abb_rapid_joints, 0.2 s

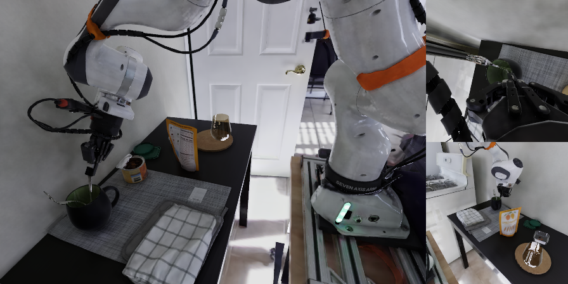R joints 33 33 -31 -107 71 128 125, 668 165 150, 19 57 -80, 26 -82 -52, 3. Camera 183 508 534, 28 -80 -54, -95 -31 -4
MoveAbsJ [33.1,32.6,-31.2,-106.5,71.0,128.4,125.0], vmax, fine, tool0;
g_MoveTo 3.4;

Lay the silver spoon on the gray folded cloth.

MoveAbsJ [34.5,25.8,-34.1,-108.1,64.1,125.8,130.8], vmax, fine, tool0;
g_MoveTo 0.3;
